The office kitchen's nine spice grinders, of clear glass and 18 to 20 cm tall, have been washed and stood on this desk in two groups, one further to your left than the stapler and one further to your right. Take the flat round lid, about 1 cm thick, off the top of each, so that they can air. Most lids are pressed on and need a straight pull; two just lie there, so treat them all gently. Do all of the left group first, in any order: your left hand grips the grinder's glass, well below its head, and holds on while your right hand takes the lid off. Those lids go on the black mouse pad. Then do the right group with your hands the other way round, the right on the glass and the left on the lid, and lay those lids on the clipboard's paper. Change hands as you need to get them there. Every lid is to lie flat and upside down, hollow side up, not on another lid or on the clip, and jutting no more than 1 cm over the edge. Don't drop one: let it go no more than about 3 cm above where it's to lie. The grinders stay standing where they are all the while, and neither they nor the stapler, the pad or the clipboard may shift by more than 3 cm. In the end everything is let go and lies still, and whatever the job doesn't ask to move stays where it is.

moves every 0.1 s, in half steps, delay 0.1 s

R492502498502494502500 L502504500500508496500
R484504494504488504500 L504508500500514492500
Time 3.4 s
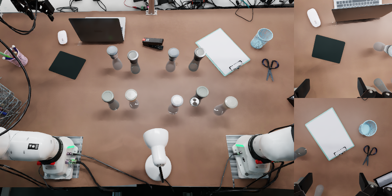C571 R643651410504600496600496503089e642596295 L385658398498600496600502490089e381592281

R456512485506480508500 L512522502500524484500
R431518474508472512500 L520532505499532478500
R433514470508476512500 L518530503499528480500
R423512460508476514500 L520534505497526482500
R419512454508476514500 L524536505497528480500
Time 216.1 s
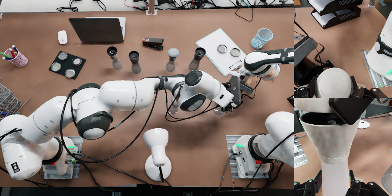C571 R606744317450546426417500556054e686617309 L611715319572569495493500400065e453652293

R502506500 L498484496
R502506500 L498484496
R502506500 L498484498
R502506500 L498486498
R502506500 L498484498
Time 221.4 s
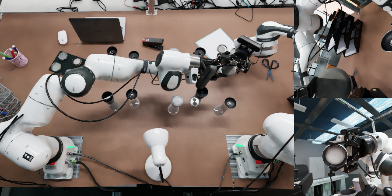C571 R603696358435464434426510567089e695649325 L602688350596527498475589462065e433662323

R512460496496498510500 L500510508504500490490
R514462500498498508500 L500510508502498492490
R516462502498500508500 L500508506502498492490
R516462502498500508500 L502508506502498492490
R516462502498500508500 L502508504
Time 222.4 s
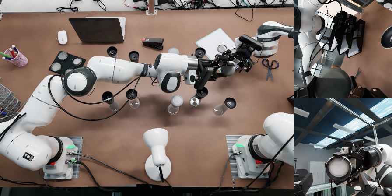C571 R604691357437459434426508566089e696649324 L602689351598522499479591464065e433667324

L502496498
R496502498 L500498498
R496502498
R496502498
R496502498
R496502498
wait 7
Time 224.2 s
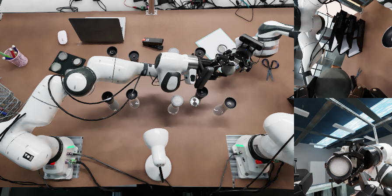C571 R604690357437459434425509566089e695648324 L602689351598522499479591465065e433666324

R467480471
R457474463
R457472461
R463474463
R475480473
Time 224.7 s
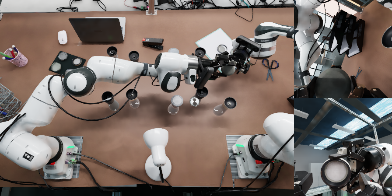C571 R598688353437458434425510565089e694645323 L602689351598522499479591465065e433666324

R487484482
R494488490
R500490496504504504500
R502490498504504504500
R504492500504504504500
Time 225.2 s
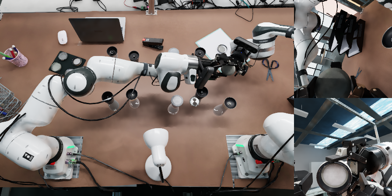C571 R595686350437459434425511565089e693642323 L602689351598522499479591465065e433666324

R504492500504504504460
R504492500504504504460
R504492500504504504460
R502494500502502502460
R498496500502500502460
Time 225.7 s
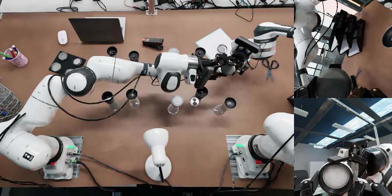C571 R595686350437459434425509566065e694641322 L602688351598522499479591465065e433666324

R498498500502500502460
R498498500502500502460
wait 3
L500504498
L500504498498500500524
L500504498498500500524
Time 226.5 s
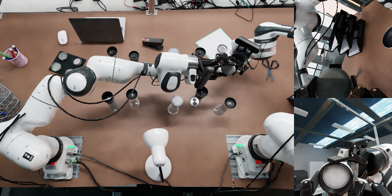C571 R595685350437459434426509566065e694641322 L602688351598522499479591465065e433666324

L500504498498500500524
L500504498498500500518
R504504500 L500500504500500500506
R508508500 L500498506
R508508500 L500496506
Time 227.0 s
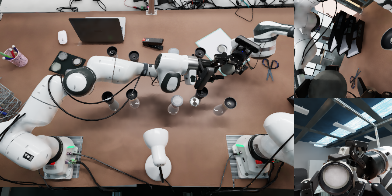C571 R594684350437460433426506567065e694641322 L602689350597522498479591464089e433666324

R506506500 L500496506
R506504500 L500496506
R504502500 L500496506
L502496506
L502498504
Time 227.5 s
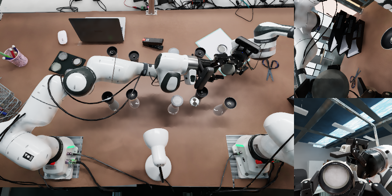C571 R595685350436460434426507567065e694641322 L602689351597522499479591464089e433666324

R516506514 L482492501
R529516529 L462488501
R545526547500500496490 L442484498500500502500
R558536562502502490490 L426484494498498504500
R558542576507504480490 L426488488494496508500
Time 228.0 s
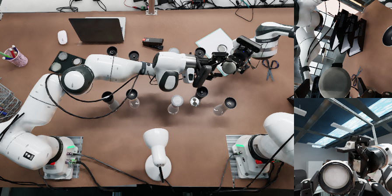C571 R598687353435460435427510568065e695642322 L599687353598521500481591464089e430664326

R556544582509506472490 L430494486490494512500
R542534567509504474490 L446500484492494512500
R534536569511506468490 L454500485490492514500
R528540573513506462490 L460500487488490514500
R518536559511504466490 L468500487490492512500
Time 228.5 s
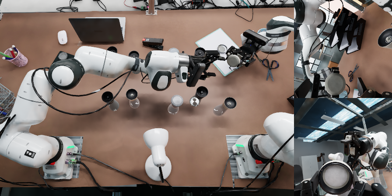C571 R607694366426472439434519572065e696644322 L590685353597525502478588458089e424653328

R516536565513506460490 L470500489490490512500
R514542572515508452490 L472500491490488512500
R508534556515504460490 L478500493492490510500
R510534560515504456490 L480498491492488512500
R512538568518506451490 L482496491490488512500
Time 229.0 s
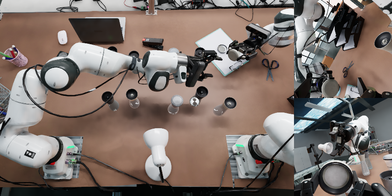C571 R611700378418489444444529578065e694642322 L587685352595531505476583450089e423643325

R514544580518510445490e440442514 L482498491488486514500
R517544587518510441490 L480496491486484514500
R519544589518510439490 L480498491486484516500
R519544591518510439490 L480498493486484516500
R519542591518510439490 L480498493487484518500
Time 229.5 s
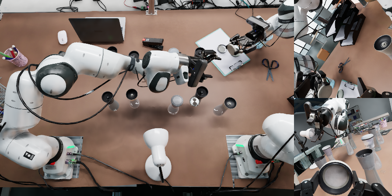C571 R614709394414521454464539585065e687636324 L585685352592538510476576439089e425634319

R521542591518510441490 L480498495487484518500
R523542589518510441490 L480498495485484518500
R523540589518510441490 L478498495486484516500
R523536589518510441490 L478498497486484516500
R523534591516510442490 L478502497486484516500
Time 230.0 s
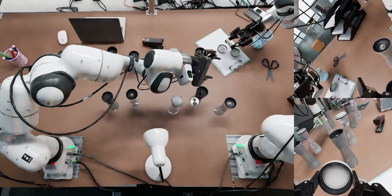C571 R617718408421549463484541590065e680632326 L584684351588546514475568431089e426626311

R523530591516510442490 L478502497486484516500
R525528591518512443490 L478500497486484516500
R525524591518512443490 L478500497486484516500
R525520589518512443490 L478498497486484516500
R525518587518512443490 L478498497486484516500
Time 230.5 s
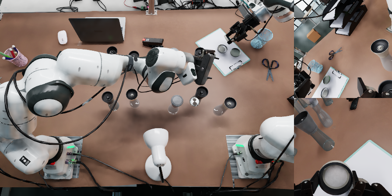C571 R620728423438574475506537593065e671630330 L582685351583554516477559423089e428621304

R525516589520512443490 L480498499486482516500
R523516587520512443490 L480498499486482516500
R523516585520512445490 L482496499484482516500
R523522583520512445490 L484496502484482516500
R521526583520512445490 L486494502484482516500
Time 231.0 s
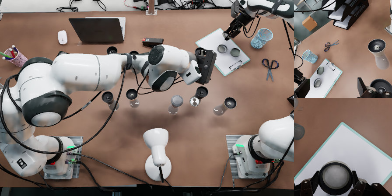C571 R625736436465593487527523593065e661630334 L579685350576563518480549415089e429617297

R518540575518510449490 L488496504484482516500
R512550568517508455490 L488496504484484514500
R506542560515506466490 L492498504488486510500
R504540550513504474490 L492500506492488508500
R505530544511502480490 L494502506494490508500
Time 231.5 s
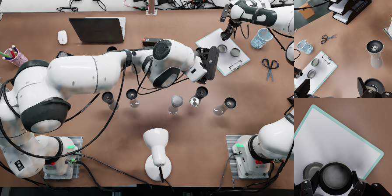C571 R627748443490599495539508592065e651633338 L578684350570570517484538409089e429615293

R507522540509500482490 L494502506496492508500
R503514538508498484490 L494500506496494508500
R499502538508498486490 L494500506498494506500
R497498538508496490490 L494500506498494506500
R497496536508496492490 L494500506498494506500
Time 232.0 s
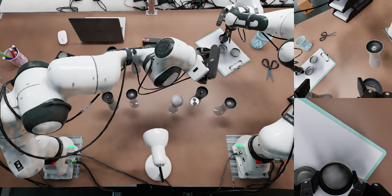C571 R629755444496600496541505591065e648638340 L577684350567572517486535407089e430615293

R497498534508496492490 L494500506500494506500
R499500534508496492490 L496498504500496504500
R497500534508496492490
R495498534508496492490 L498502502500498504500
R495490534508496492490 L498502502
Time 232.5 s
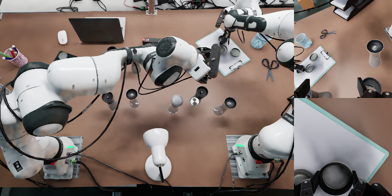C571 R629759444496600496542505591065e648639341 L577684350565574517488533406089e430615291

R495486532508494492490 L498502504
R495486532508494492490
R495486532508494492490
R495486532508494492490
R495488526506496494490
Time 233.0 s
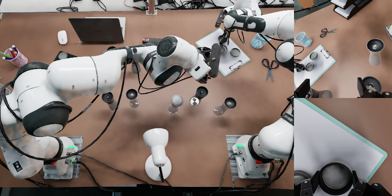C571 R629759446497600498541503591065e648640341 L577684350564574518488533406089e430615291

R495490518504498496490
R500494510
R504498504
R506500498
R504500496
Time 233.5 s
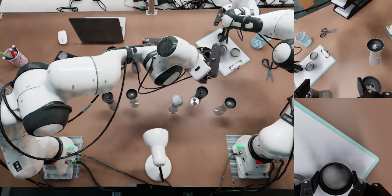C571 R628757449500600500540500592065e646641341 L576684350564575518488533406089e430615291

R502500496
R500498496
R498498496
R498498496
R498498496
R498498496
R498498496
R500502496
R500506496
R500508496
R500510496
R500510496500500500514
R500506498500500500511
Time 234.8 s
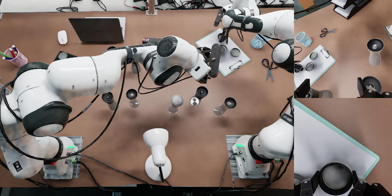C571 R628758449500600500540500592065e646641342 L576684350564575518488533406089e430615291

R502504498500500500511
R502502500500500500507
R502502500
hold
hold
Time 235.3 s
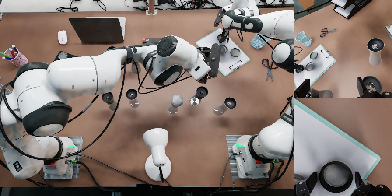C571 R629759449500600500540500592075e646641342 L576684350564575518488533406089e430615291

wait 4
R498478500 L500502498498498500500
R498456500 L498502498
R492428494498494504500 L490502494494496498500
R490402486496486508500 L482502489492494498500
R493410480494486508500 L480502489492496498500
R481414465492478512500 L467502483490496498500
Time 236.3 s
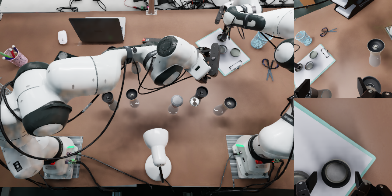C571 R627750449498600500538501593075e647638340 L576684350564575518490531405089e430614291

R470422449490474516500 L457500477488494498500
R458428439489470520500 L447498472488492496500
R448430424489470522514 L439494466486492496500
R445432414487468522514 L433492462486492496500
R443434408487468522513 L429492462486492498500
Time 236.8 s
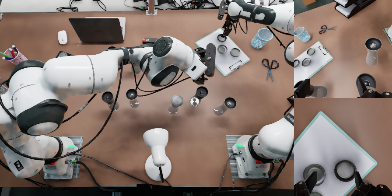C571 R622739445492600496524506597082e649632337 L572686349564575516493526404089e427612292

R441436404487466522500 L427492464486492498500
R441438404487466522500 L427492464486492498500
R441442402487466522500 L427492464488492498500
R441444402489468524500 L427492466490492498500
R439446402489468524500 L429492466490492500500
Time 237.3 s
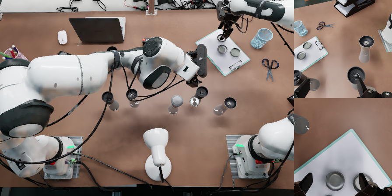C571 R611729432483598487503514599089e651624331 L564686345564576512498518402089e421607289

R441446400489468524500 L429494466490492500500
R458458421491476518500 L443494472492494500500
R460458423491476518500 L443494472492494500500
R456456419491474520500 L441494472492492500500
R447452410491472522500 L437494472492490502500
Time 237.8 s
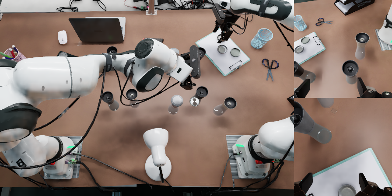C571 R602723420476595479485518597089e651618327 L557686341563577511501513401089e416603286

R460458427493478518500 L445492474494492502500
R458458423493478518500 L443492472492492502500
R454458419493474520500 L441492472492490502500
R449454408491472522500 L437496470490488504500
R462462427493478518500 L445496474492490502500
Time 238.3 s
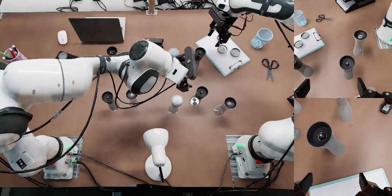C571 R593717410471591471469519593089e651614323 L552685339561578511505510401089e412600283

R460464425493478518500 L445496472492490504500
R456466419491476520500 L445496472492488504500
R449464410491472522500 L441498470492488506500
R445466404491470524500 L441500468494486506500
R443470402491470524500 L441502468494486506500
